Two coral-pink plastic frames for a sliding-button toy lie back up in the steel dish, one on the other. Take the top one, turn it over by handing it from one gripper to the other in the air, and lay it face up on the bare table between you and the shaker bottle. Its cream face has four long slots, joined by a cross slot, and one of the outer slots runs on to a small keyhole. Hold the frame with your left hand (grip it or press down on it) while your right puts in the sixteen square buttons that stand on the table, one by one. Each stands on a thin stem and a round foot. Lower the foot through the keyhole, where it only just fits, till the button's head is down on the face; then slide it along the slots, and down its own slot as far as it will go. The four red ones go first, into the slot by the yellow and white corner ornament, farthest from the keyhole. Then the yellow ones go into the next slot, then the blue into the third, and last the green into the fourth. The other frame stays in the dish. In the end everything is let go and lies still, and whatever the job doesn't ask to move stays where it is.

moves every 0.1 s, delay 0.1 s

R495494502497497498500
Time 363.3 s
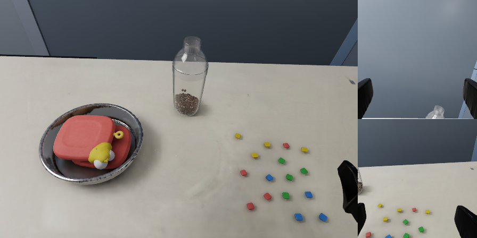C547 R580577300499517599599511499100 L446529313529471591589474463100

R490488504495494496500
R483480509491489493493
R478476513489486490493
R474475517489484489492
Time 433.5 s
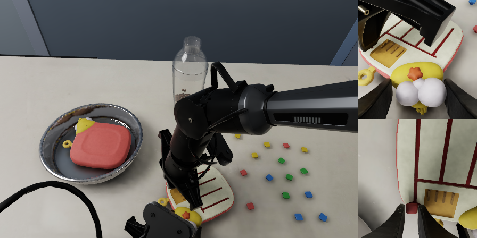C547 R502620315481597512539519410013 L510625295544555572586500448056

R508502493
R507502494
R505503495
R504503496
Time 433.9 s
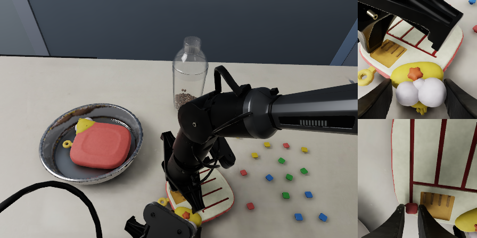C547 R503621314480597513538520410013 L510625295544555572585500448056

R503503497494499494490
R503504497489499488490
R503504499485499484490
R504503499485499482490
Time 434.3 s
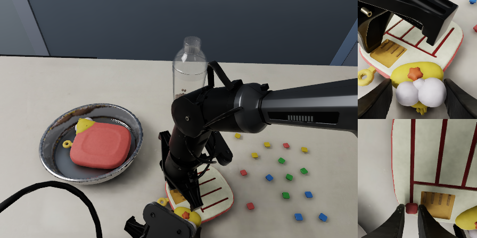C547 R502621314488599505540510409013 L510625295543555572586500448056

R507503500489499487490
R510502502494499492490
R511502502498499495490
R511502502499499496490
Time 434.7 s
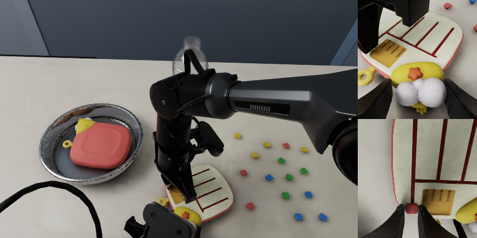C547 R502622314496600497541499409013 L510625295543555572586500448056

R511502502499500496490
R510502502499500497490
R510502502499500497490
R510502502499499497490
R510502502499500497490
R509502502499500497490
R507502501
R504502500
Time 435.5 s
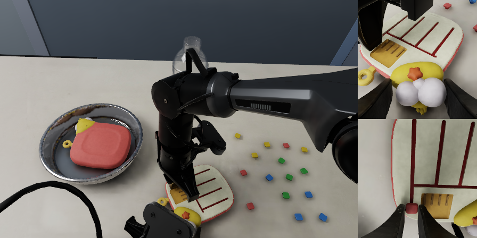C547 R504622315498600496541498409013 L510625295543555572585500448056

R503502500
R502502499
R501501499
hold
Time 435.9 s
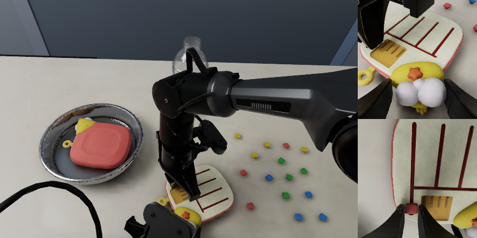C547 R504622315498600496541498409013 L510625295543555572585500448056

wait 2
R503500501
R505498502
R509498504
R513498505
R514498505
R514498504
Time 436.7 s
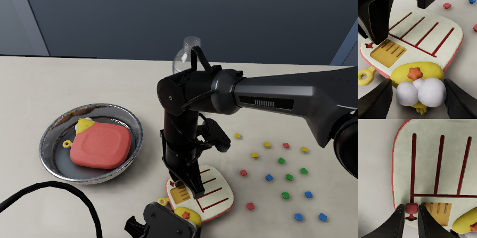C547 R507622316499600496541496409013 L510625295543555572585500448056

R512498503
R510498502
R509498501
R508498501
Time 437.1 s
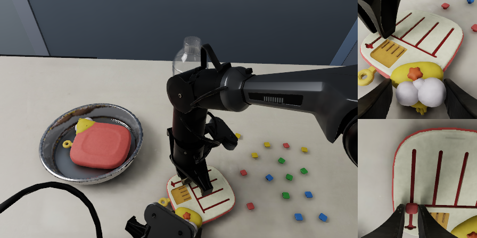C547 R510622317499600495541496409013 L510625295544555571585500447056

R507498500
R506497500
R504497498
R501497496
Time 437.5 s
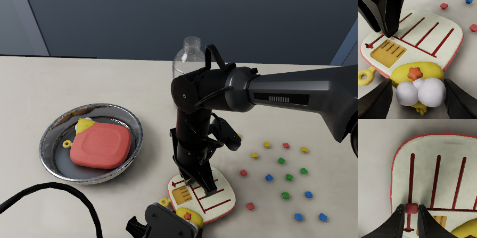C547 R512622317499600495541496409013 L511625294545555571585500447056

R499497495 L498500502
R498497493 L498500502
R496497491 L498501501
R495497490 L498501501
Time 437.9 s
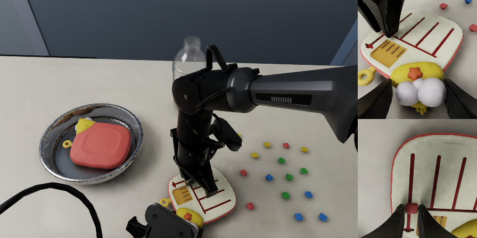C547 R512622317499600496541497409013 L511625294545555571585500447056

R496497491 L498500501
R496497492 L499500501
R496497493
R496497493
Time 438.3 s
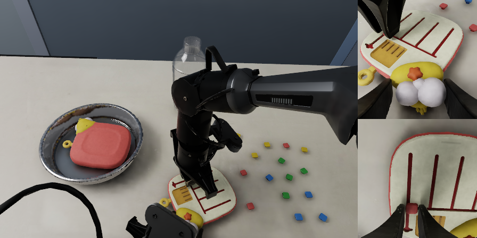C547 R512622316499600496541497409013 L511625294545555571585500447056

R496497493
R496497493
R496497494
R496497497
R496497498
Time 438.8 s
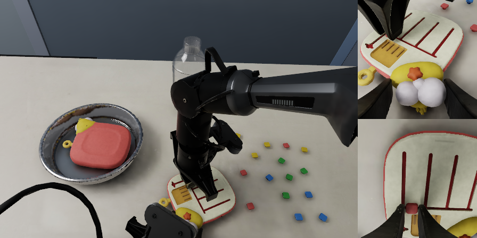C547 R512622315500600496541496409013 L511625294544555571585500447056

R496497499
R497498500
R497498500
R498498501
R498498501
R498498501
R498498501
R498498501
R498498501
R498498501
R499498501
R499499501
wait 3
R500499496
R502499492
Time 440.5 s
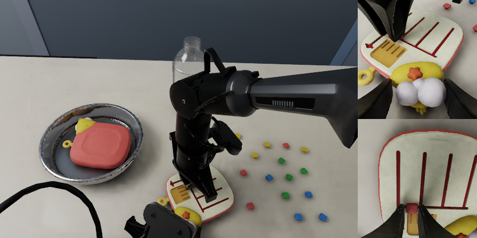C547 R512622314500600496541496409013 L510625295543555572585500448056

R505499486
R507500482
R507500481
R508500481
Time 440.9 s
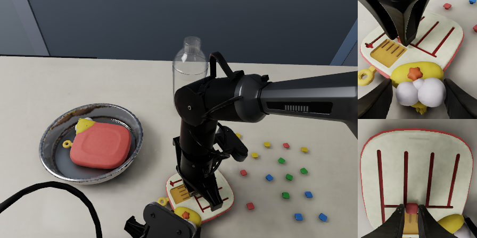C547 R514621309500600495541496409013 L510625295543555572585500448056

R508500481
R508500480
R507499483
R506499485
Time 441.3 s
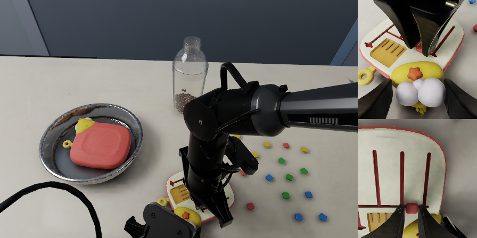C547 R517620302500600495541496409013 L510625295543555572585500448056

R504498489
R503498491
R501499498
R499499503
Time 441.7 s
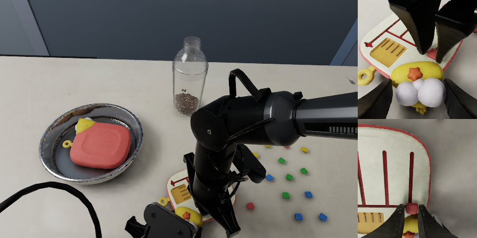C547 R519620299499600496541497409013 L511624295544554572585500448056

R496499507
R495499510
R495499510
R498500510
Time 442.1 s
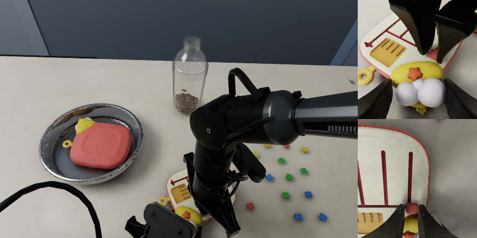C547 R519620299500600495540496409013 L510624295544554572585500448056

R500500511
R502501509
R504502508
R507502507
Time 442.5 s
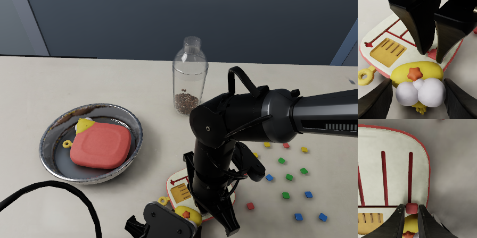C547 R519620300500600494540495409013 L510624295544554572585500448056

R506502506
R505502506
R505502506
R505502506
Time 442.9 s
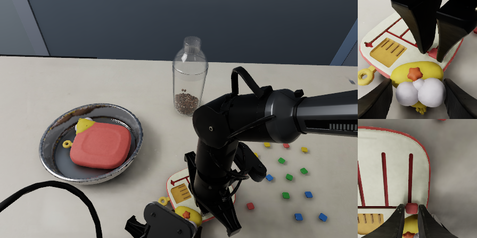C547 R519620300499600495540496409013 L510624295544554572585500448056

R505502506
R505502506
R504501506
R504501506
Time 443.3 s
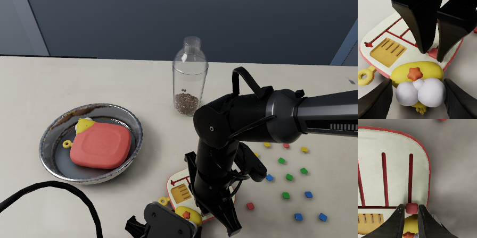C547 R519620300498600495541496409013 L510625295544554572585500448056

R503501505
R502501502
hold
R498500499
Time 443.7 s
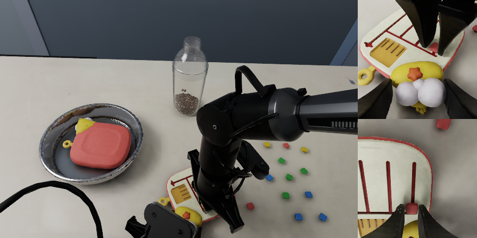C547 R521620301499600496540497408013 L510625295544555571585500448056

R498500499
R498500499
R498500499
hold
R505501502
R511501504
R519502507
R525501510
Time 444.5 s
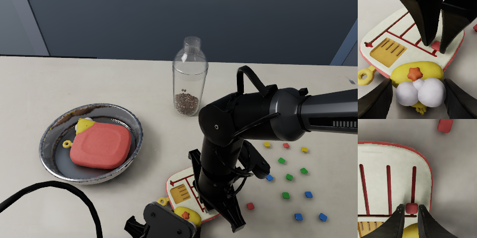C547 R523621302499600496541497409013 L510625295543555572585500448056

R528501511
R529502512
R524501509
R518501506
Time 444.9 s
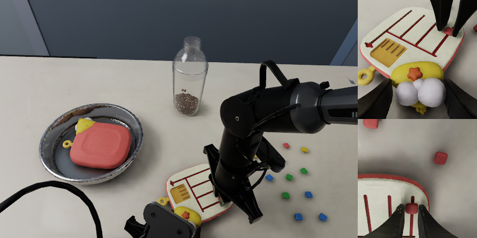C547 R531621306499600496541497409013 L510625295543555572585500448056

R512501503
R509500502
R505500500
R502500499
